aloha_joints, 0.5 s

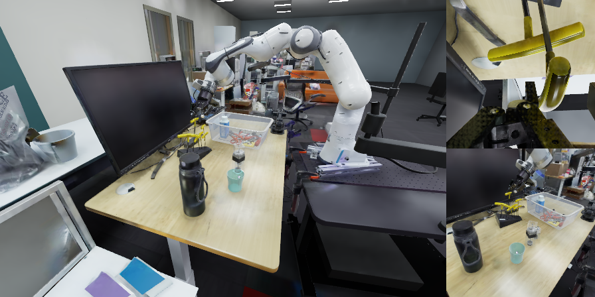R joints -25 38 18 -86 44 120 -109, 741 26 222, 21 70 -68, -95 30 1, 43. Camera 452 903 531, 14 -87 -47, -99 -16 0
[-0.435, 0.671, 0.322, -1.504, 0.760, 2.103, -1.903, 0.49]

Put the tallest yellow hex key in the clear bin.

[-0.427, 0.696, 0.317, -1.477, 0.772, 2.104, -1.918, 0.49]
